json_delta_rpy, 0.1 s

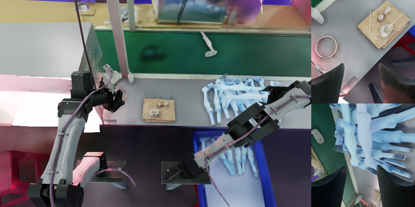R 316 -555 167, 55 -10 -83, -83 7 -56, 50. L 257 113 216, 58 -59 -56, -70 -71 1, 56. Camera -128 -36 885, 48 -1 -88, 2 -100 2

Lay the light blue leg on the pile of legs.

{"done": true}
